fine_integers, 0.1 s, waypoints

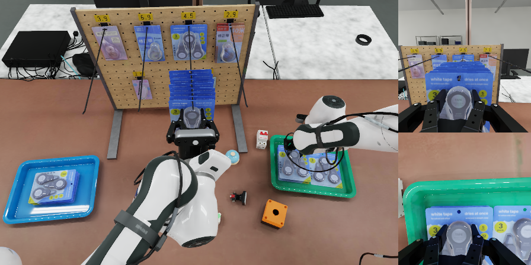R 527 -414 37, 0 1 -100, -13 -99 -1, 47. L 437 18 436, 100 5 -9, 4 -100 -2, 52. Camera -4 -2 1010, 55 0 -84, 0 -100 0
52688,-41379,3667,-31289,2033,9,4728,43650,1761,43585,-22829,-315,-20937,5160

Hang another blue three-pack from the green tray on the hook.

52551,-41386,7924,-31350,2008,30,806,42230,1335,43461,-22623,-561,-21314,6537
